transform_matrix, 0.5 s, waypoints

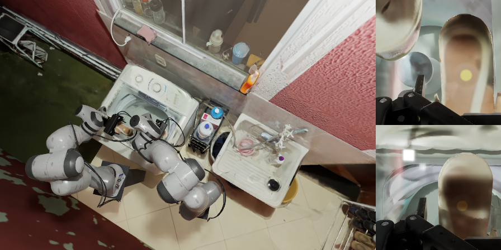R 349 37 426, 2 -28 -96, -96 27 -10, 87. L 324 303 411, -6 -50 -86, -95 29 -11, 88. Camera 162 -201 1899, 19 4 -98, 21 -98 0
right matrix: -0.291 -0.957 0.024 0.349 -0.920 0.273 -0.280 0.037 0.262 -0.104 -0.960 0.426; gripper: 0.087
left matrix: -0.307 -0.950 -0.059 0.324 -0.812 0.294 -0.504 0.303 0.496 -0.107 -0.862 0.411; gripper: 0.088

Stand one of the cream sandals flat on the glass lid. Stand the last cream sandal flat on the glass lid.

right matrix: -0.289 -0.957 0.019 0.346 -0.920 0.272 -0.283 0.065 0.266 -0.099 -0.959 0.522; gripper: 0.088
left matrix: -0.305 -0.950 -0.063 0.328 -0.810 0.294 -0.507 0.355 0.500 -0.103 -0.860 0.499
